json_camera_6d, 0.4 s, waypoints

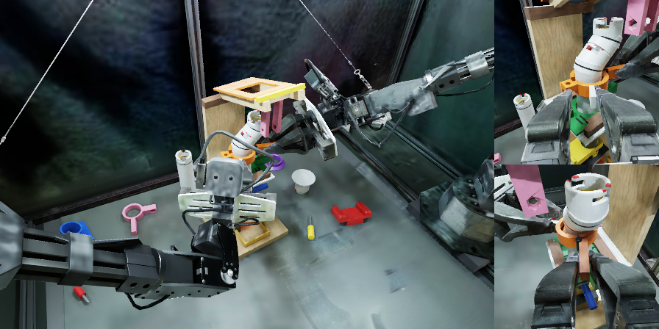R 41 -35 649, -94 34 -1, -24 -64 73, 9. L -24 2 605, 10 -68 72, 100 7 -7, 25. Camera 633, 1 -74 -67
{"right": {"position": [0.041, -0.035, 0.649], "rotation": [-0.246, -0.691, -0.680, -0.240, -0.636, 0.733], "gripper": 0.009}, "left": {"position": [-0.024, 0.002, 0.605], "rotation": [0.006, -0.727, -0.687, 0.995, 0.070, -0.066], "gripper": 0.025}}

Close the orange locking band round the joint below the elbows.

{"right": {"position": [0.041, -0.035, 0.649], "rotation": [-0.247, -0.692, -0.679, -0.239, -0.636, 0.734], "gripper": 0.000}, "left": {"position": [-0.030, 0.004, 0.609], "rotation": [0.002, -0.732, -0.681, 0.996, 0.061, -0.063], "gripper": 0.024}}
